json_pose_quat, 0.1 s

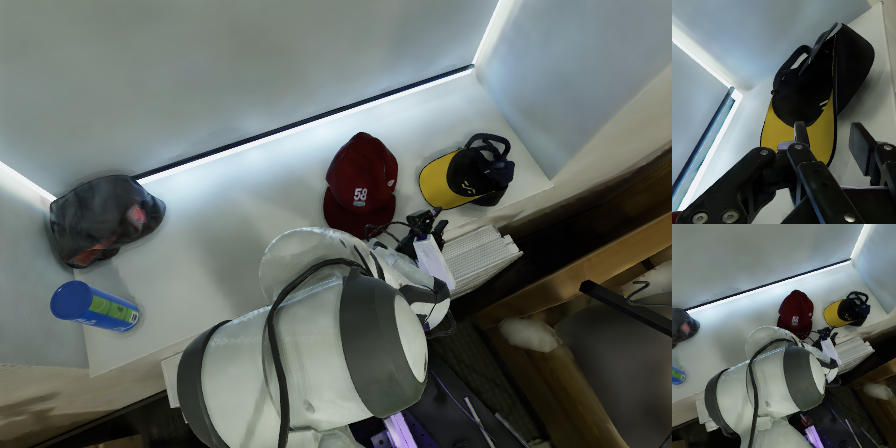R 340 -498 78, 18 -96 -20, -72 1 -69, 36. Camera 224 -66 900, 30 -26 -92, -66 -75 0
{"arm": {"position": [0.340, -0.498, 0.078], "rotation": [0.188, 0.359, -0.685, 0.606], "gripper": 0.036}}

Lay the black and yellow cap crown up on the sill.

{"arm": {"position": [0.342, -0.499, 0.074], "rotation": [0.187, 0.360, -0.684, 0.606]}}
